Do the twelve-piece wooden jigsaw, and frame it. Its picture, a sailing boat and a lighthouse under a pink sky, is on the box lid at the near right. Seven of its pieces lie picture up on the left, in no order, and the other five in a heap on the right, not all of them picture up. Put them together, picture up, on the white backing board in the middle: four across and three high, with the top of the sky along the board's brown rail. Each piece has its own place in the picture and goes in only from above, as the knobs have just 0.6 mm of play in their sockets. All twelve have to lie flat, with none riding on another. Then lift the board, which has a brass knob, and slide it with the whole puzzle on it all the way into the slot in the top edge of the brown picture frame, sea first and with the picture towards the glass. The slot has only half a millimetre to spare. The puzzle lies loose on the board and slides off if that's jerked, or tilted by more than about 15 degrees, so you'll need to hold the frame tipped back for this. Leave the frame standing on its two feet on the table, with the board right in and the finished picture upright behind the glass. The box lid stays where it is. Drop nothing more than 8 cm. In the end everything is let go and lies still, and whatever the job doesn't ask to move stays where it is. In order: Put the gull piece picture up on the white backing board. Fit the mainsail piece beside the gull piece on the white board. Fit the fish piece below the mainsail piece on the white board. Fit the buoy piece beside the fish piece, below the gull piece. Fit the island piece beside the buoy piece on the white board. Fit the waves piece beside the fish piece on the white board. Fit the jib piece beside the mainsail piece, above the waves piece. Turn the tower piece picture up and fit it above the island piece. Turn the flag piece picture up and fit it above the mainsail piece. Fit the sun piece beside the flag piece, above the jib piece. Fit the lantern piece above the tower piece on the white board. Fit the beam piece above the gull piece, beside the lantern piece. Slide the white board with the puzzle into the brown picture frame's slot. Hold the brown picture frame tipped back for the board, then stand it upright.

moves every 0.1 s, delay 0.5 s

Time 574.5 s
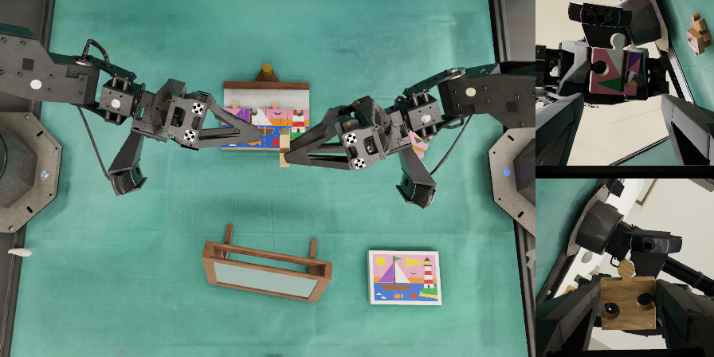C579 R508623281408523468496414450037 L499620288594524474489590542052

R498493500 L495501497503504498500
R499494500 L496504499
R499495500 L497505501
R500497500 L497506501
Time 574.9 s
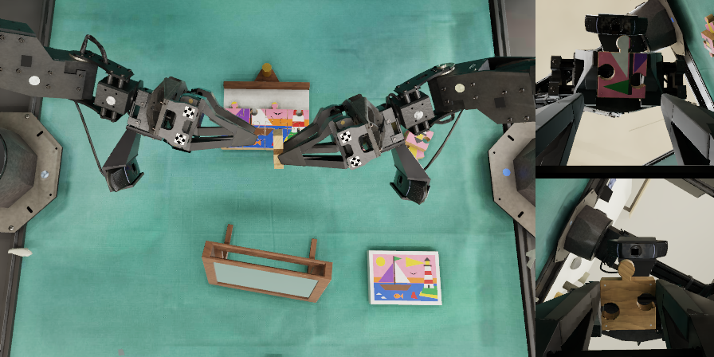C579 R507623281409521465499413450037 L498618286593521469496588548052

R500497500 L498505501
L498504501
L499504501
L499503500
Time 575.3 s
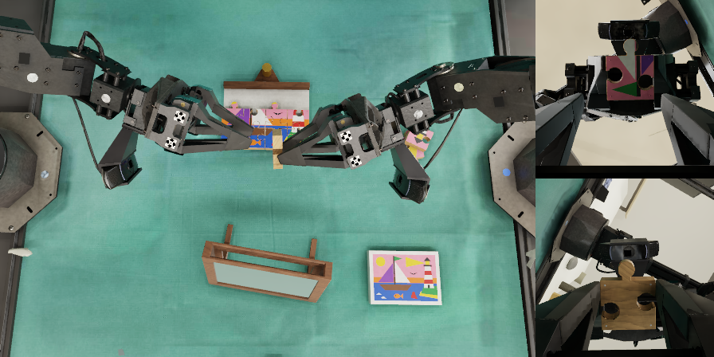C579 R506622281409520464500413450037 L497617285592519466501586551052

L500503500
L500502501
hold
hold
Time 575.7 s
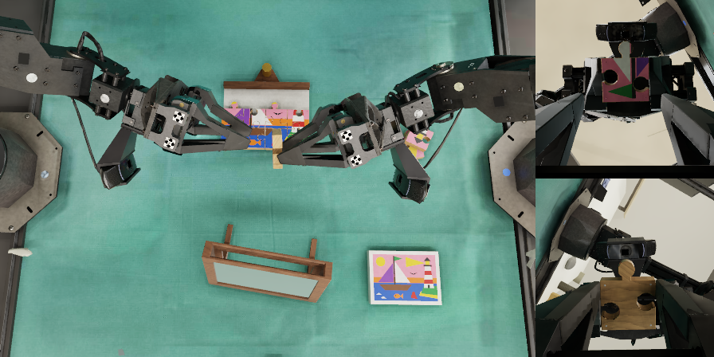C579 R506622281409520464501413451037 L497618286592520466500586551052

hold
hold
L507500498499499499500
L512501497499498499500
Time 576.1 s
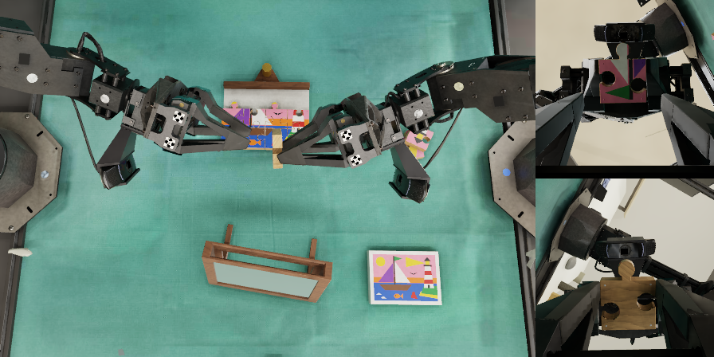C579 R506622281409520464500413451037 L496618286592520466500586550052

L514499496499498499500
L514497496
L512496498501499498500
L512496498
L512496497
L512495498
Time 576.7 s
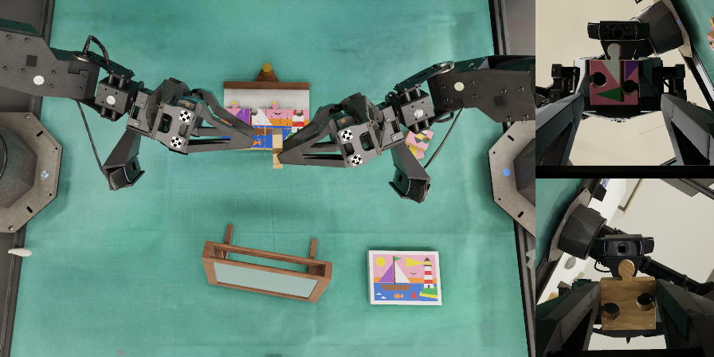C579 R506621281409520464501413451037 L499620286593520468498588548052

L510495498
L507495498
L505495498
L505494499
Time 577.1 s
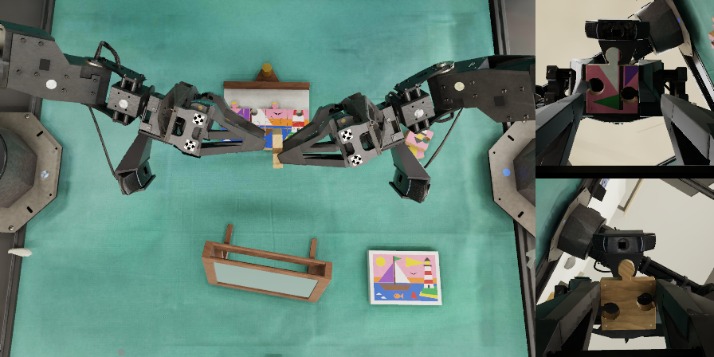C579 R506621281409519464501413451037 L502620285593519469498588548052

L505494499
L505494498
L505494499
L505494499
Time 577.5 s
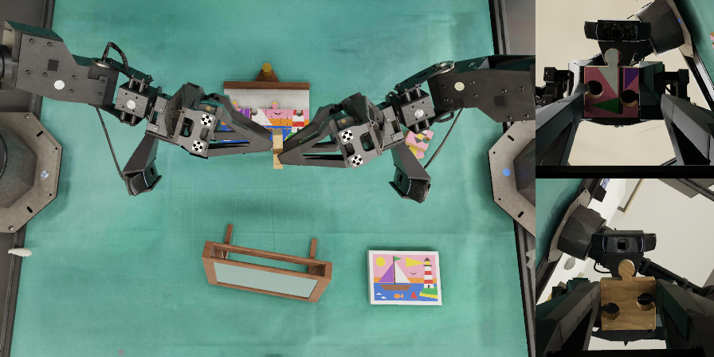C579 R506621280409520464501413450037 L503620285593519469498588548052

L504494499
L504494499
L505494498
L505494499
L506492498
L508491497
L509489497502500498500
L508490496502500498500
L506492496
L504492497
L503492497
L503493498
L503493498
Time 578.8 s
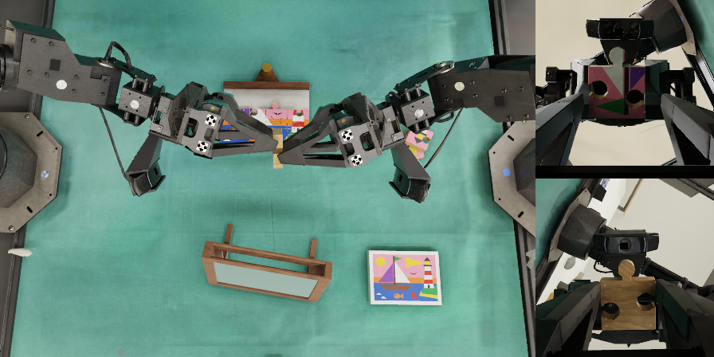C579 R506621281409520464501413451037 L505619285593519470498587548052

L503493498502501498500
L502494498
L501496498
L500497498
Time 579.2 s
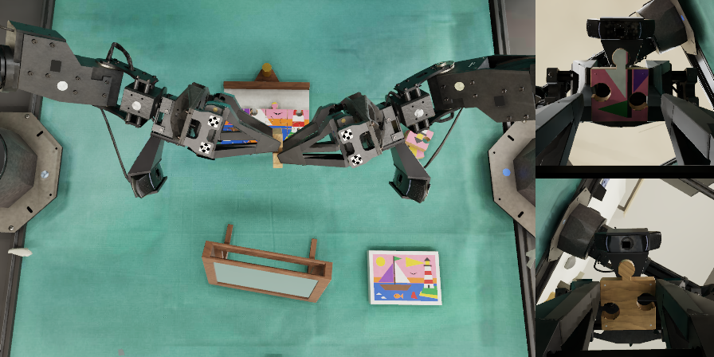C579 R506621281409519464501413451037 L505619285593519470497587549052

L500498499
hold
hold
hold
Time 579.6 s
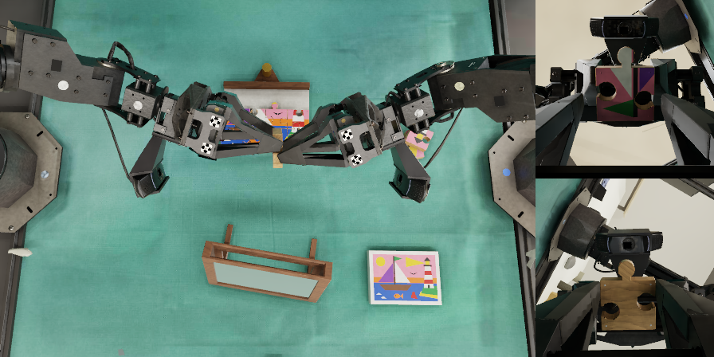C579 R506621281409519464501413451037 L506618284594519470499587550052

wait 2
L499501501
L498502502499500500500
L497503502
L496504503498499501500
L496506503
L496505502
L496505502
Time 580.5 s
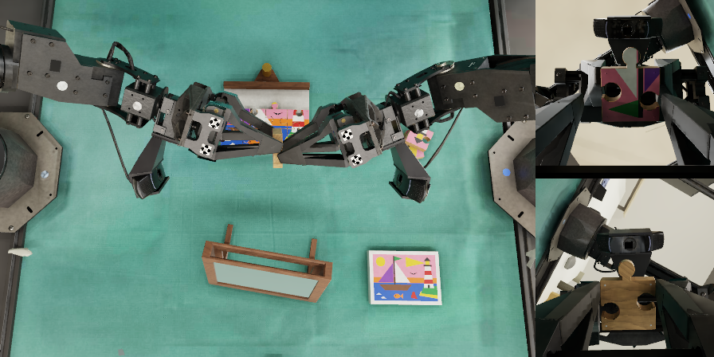C579 R506621281409519464501413451037 L506617284593518469500587550052

L497504502
L497504501
L497504502
L498503502
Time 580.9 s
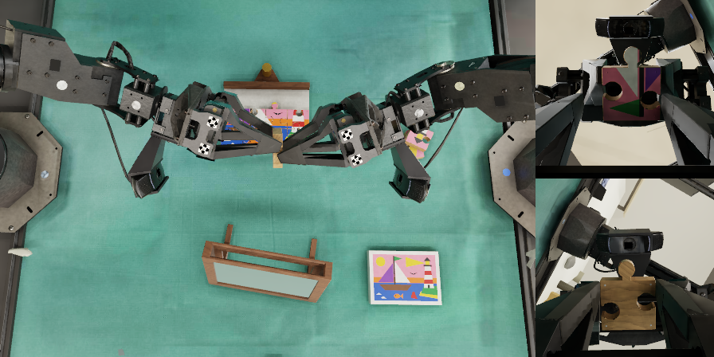C579 R506621281409519464501413451037 L506617284594518469500587550052

L499503501
hold
hold
hold
L500501500500501500475
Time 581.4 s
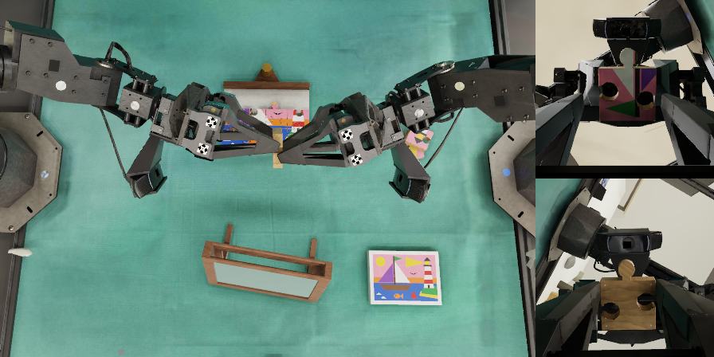C579 R506621281409519464501413451037 L505618285594518470499587549052

L500500500500500500475
L500501500500500500486
L500501499500500500491
L500501500500500500491
L500500500500500500491
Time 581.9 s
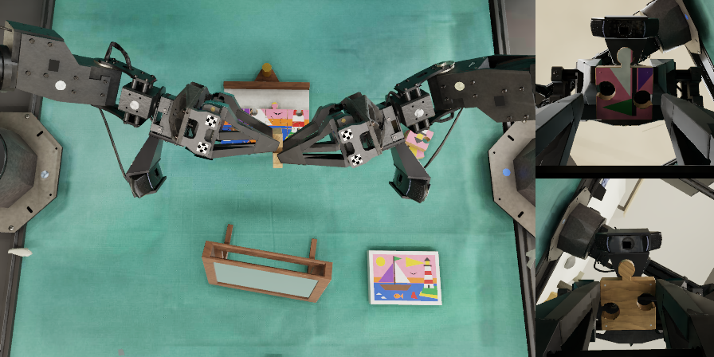C579 R506621281409519464501413451037 L505618285594518470499588548042

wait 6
R500501500500500499514
R500501500500500499512
R500500500500500500507
hold
hold
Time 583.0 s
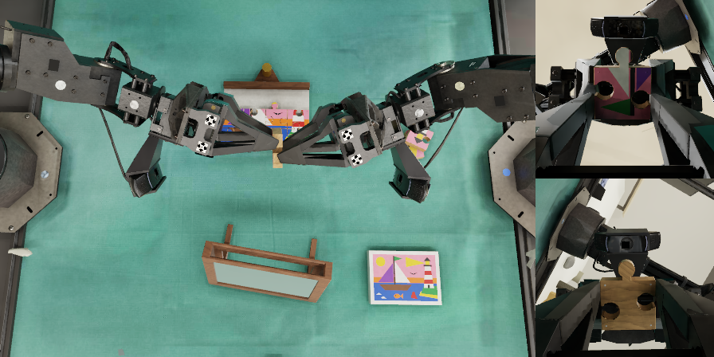C579 R506621281409519464501413451037 L505618285594518470499588548037

hold
R513492500
R526486501
R526487501
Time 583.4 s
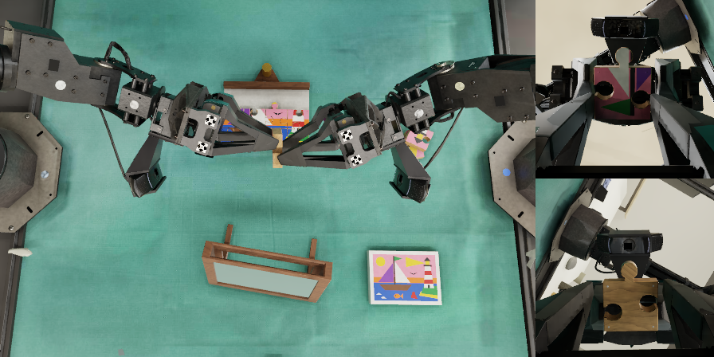C579 R506621281409520464500413451047 L505618285594518470499588548037

R516494502478505492500 L495501501
R507500501457509483500 L490503501501499501490
R503502500446511479500 L491506507503494504490
R502501500444512479500 L494507510506489508490
R505506501459512482500 L497510513507486511490
R509510503475512485500 L498513513506485513490
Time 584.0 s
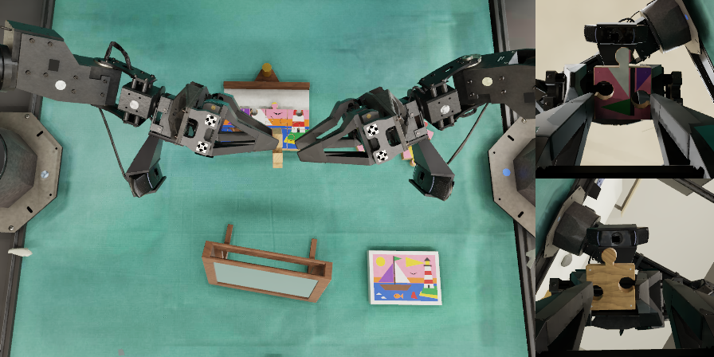C579 R513617281408519464497409459047 L505619285593518469499588548037

R511513503484511487500 L499515514505485515490
R511514503485512487500 L499515515504486516490
R511514503485512487506 L501511515503487516490
R511514503485513487506 L502509516502487516490
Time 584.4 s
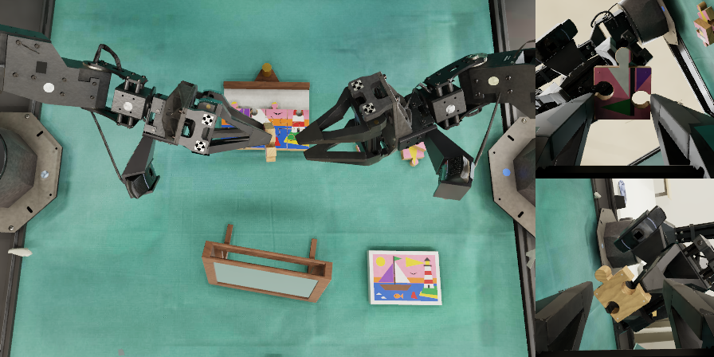C579 R513618282408520466471408525047 L503622288594528481485584552037

R511514503485513488506 L503509514501488517490
R511515503485513488500 L503511513500489518490
R511515503485514489500 L502513513499490519490
R511514503486514489500 L502512513496490519490
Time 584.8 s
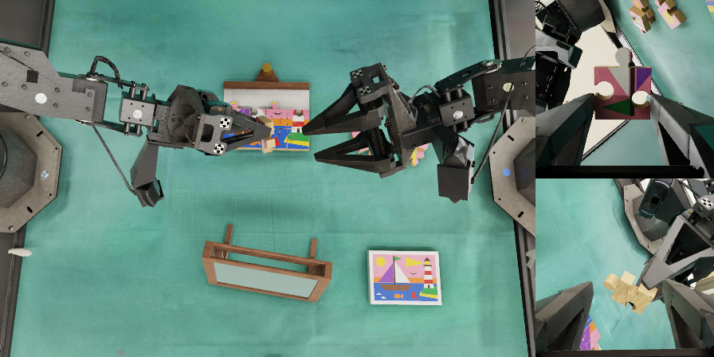C579 R516622284407529476463420548049 L501630294588548499459576550037

R511514503485514489500 L502511512494490519490
R511515504485515489500 L502511512493490518490
R511515503486515490506 L502511514493491518490
R511515503486515490506 L502510515492492518490
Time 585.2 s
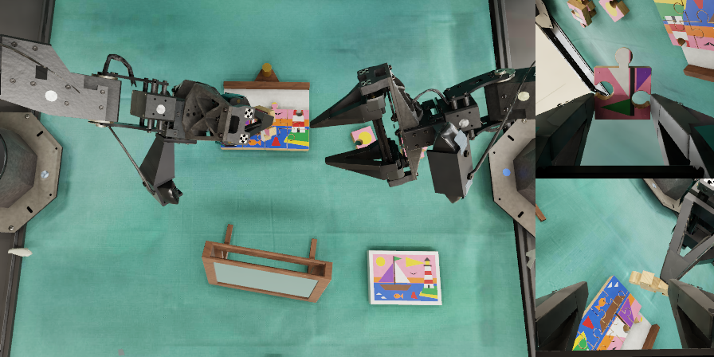C579 R520626287409538485463437568054 L501635299574566512436563543037

R511515503486515490505 L501510514490492518490
R511514503487515490500 L501509514489492517490
R511514503488516491500 L501508513488493516490
R511513503488516491500 L501508513487495516490
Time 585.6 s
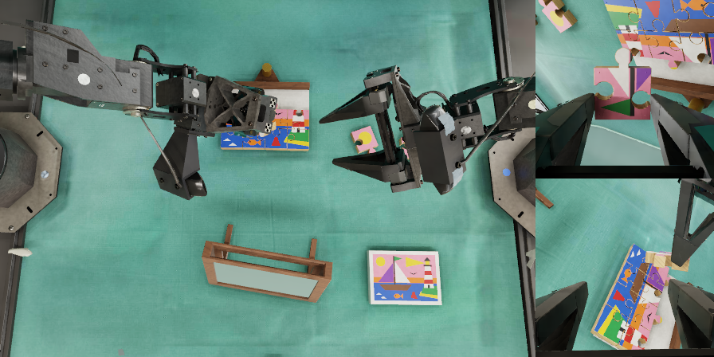C579 R523631289412548495471456585057 L501641303554583513418549530037

R510513503488517491500 L502508512485495515490
R509512503488517492500 L501507512484496514490
R508511504489517493500 L502506512484497513490
R507510504490517493500 L501505511483497512490
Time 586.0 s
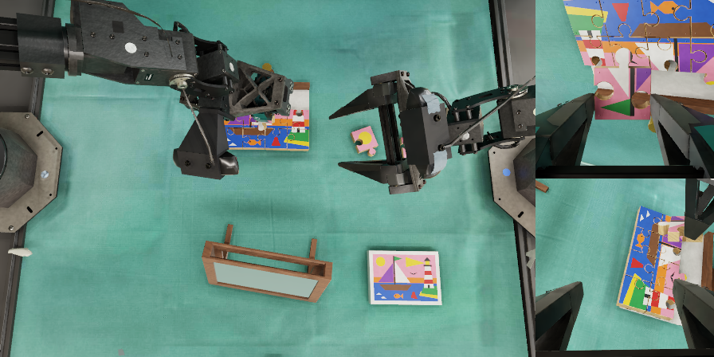C579 R527635290418557503485474596061 L500646307533594506406532515037

R507511504492517493500 L501505511482498511490
R506511504492517492500 L501505511481499510490
R506511504493517492500 L499506511483500507490
R506511505493518492500 L498506510486500505490
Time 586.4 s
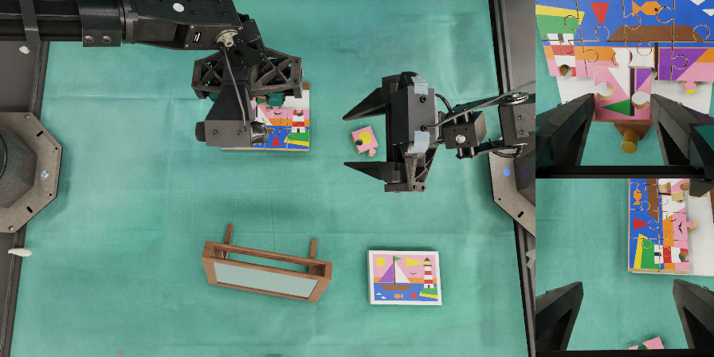C579 R531641292427567510507493599061 L500651311514598489401515504037

R507511504493519492500 L496507510492501502490
R507511504493519492500 L495508510496502500490
R506511504494519493500 L497502507
R506511504495519493500 L499497503
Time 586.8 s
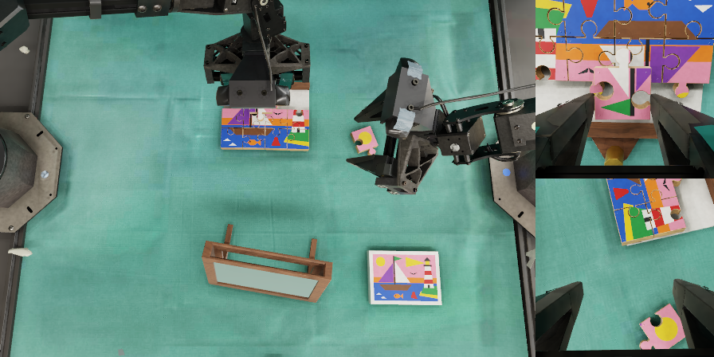C579 R535645294436575518530503595061 L499656314501595468400501499037

R506510504496519493500 L500495500
R507510505496519492500 L500494500
R507510504497519492500 L500494500
R507511504497520493500 L500494500
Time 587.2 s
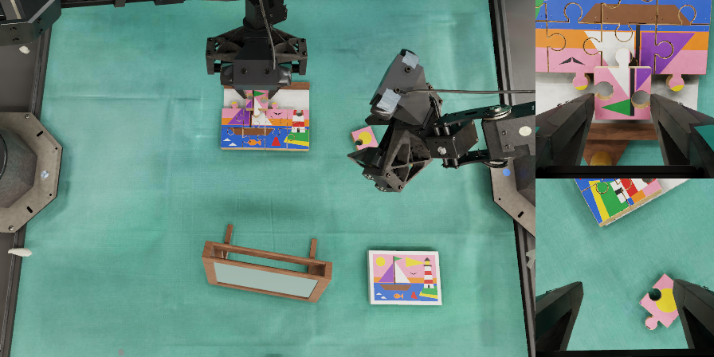C579 R538649296449583524555509583061 L498661318499592462400498499037

R504506503499512495500 L500494500
R503506503500510495500 L500495501
R503505503500511495500 L501495501
R504506503500512495500 L501495501
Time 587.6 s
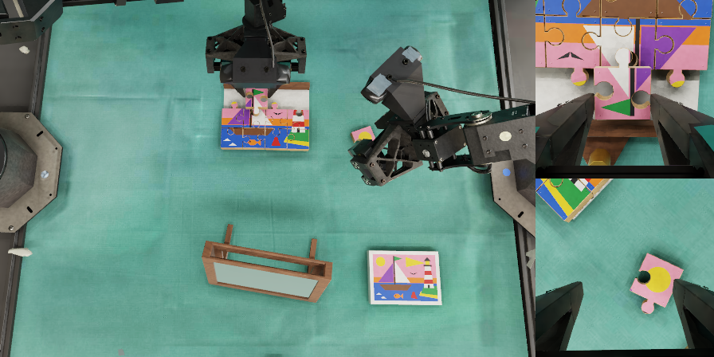C579 R541653297464588530576509565061 L498661318499592461400498499037

R504506503501512495500 L501496500
R504505503501511496500 L502496501
R504505503501511495500 L501498500
R503504503501508496500
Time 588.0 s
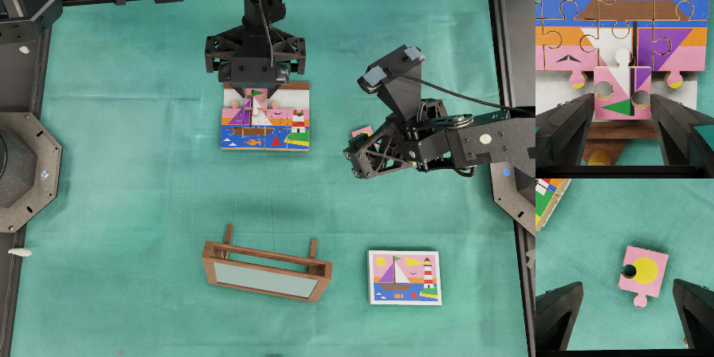C579 R544655298475591533587506549061 L497661317498592461400498500037

R501502502502503497500
R499500501
R498499501
R498499501
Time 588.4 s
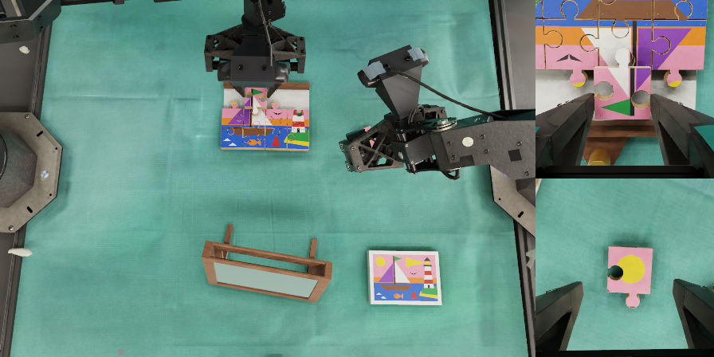C579 R546658299485592535594502534061 L497660317499592461400499500037

R498499501
hold
hold
hold
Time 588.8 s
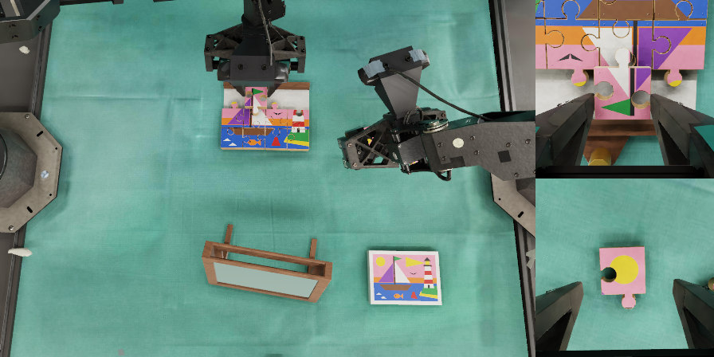C579 R546658299488593536595500530061 L498660318499592461400499500037

hold
hold
R499506501500500500488 L500500500
R498511501500500500488 L499499501
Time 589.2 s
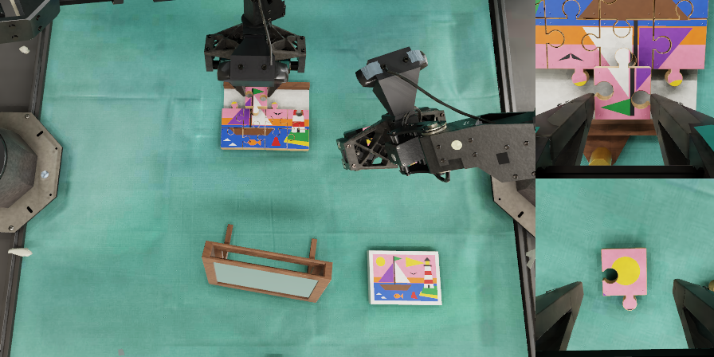C579 R546658299488592537595499532061 L498660318499592461400499500037

R498513501499500500493 L500498501
R499509501
R501508502 L500499501
R501508502 L499500501
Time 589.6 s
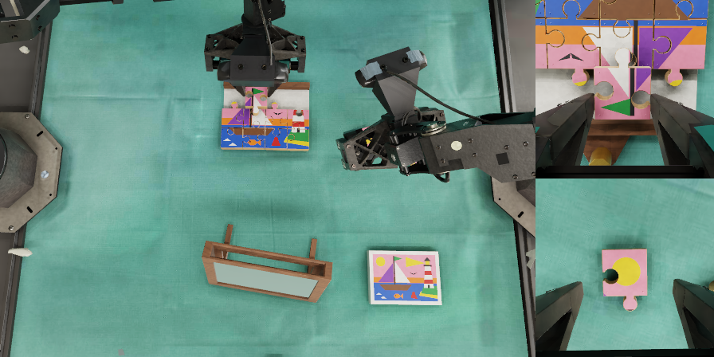C579 R545658299488592538595499532057 L498660318499592461400499500037

R502510502 L499500502
R504509502 L499501502
R505506502 L499502502
R506504502 L498502503
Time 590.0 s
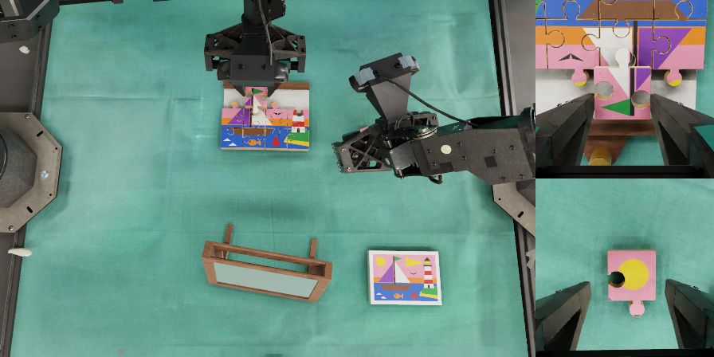C579 R544662299487592537594500533050 L498659318499592461400499501037

R506503502 L498503502
R506503502 L498503502
R505502502 L498503501
R503501502 L499504500
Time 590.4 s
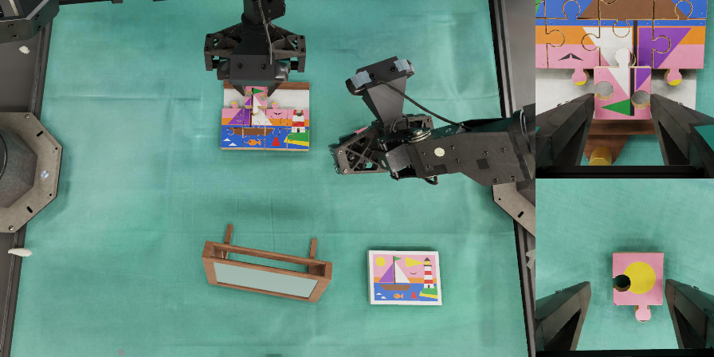C579 R543664299487592537594501533050 L497659318499592461400499501037

R502501501 L498503500
L498504500
L498503500
L498503500
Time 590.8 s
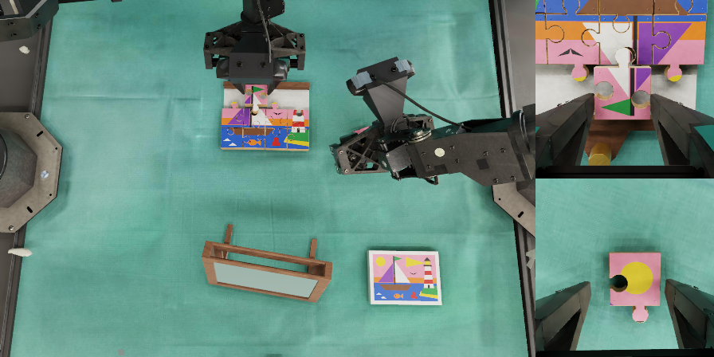C579 R544664299488592537595500533050 L497659319500592461400500501037

L498503499
L499503499
L499503499
L499503499
L499502499
L499502500
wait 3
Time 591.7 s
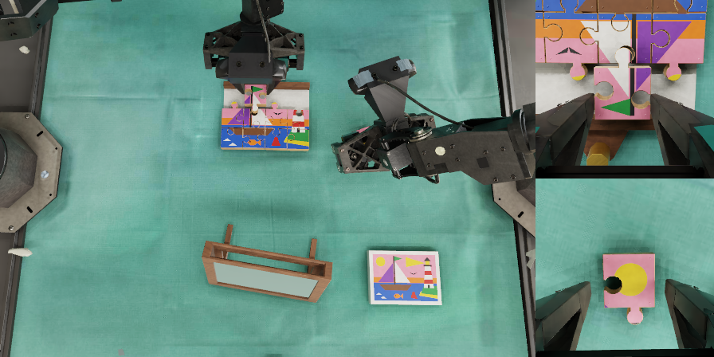C579 R545664299488592537595499532050 L497660319500592461400500500037

L500503500
L499506499
L498507499
L498507499
L499504499
L499503499
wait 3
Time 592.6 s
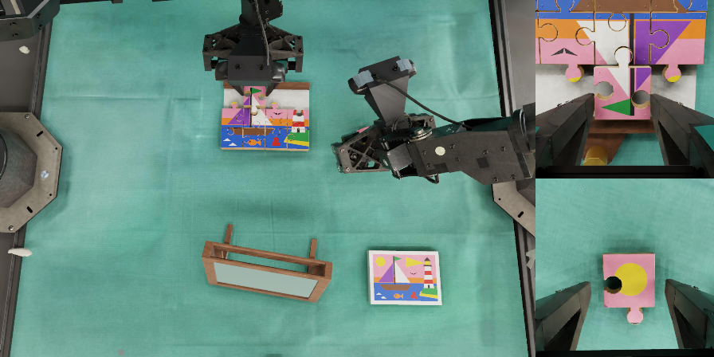C579 R545664299488592537595499532050 L497662319499592461400500501037

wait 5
R501501500501501501500
hold
R501501500
hold
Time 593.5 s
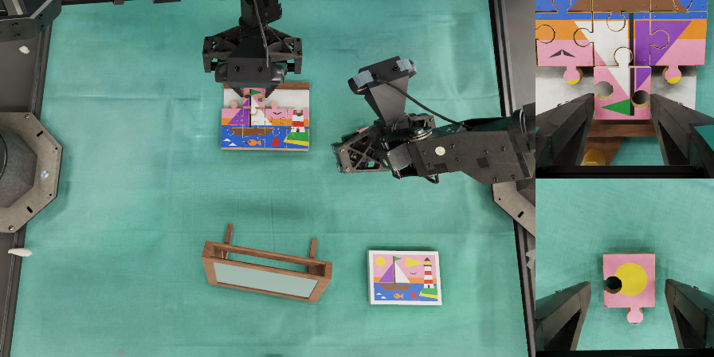C579 R545664299488592537595499532050 L497662318499592461400499500037

hold
hold
hold
hold
hold
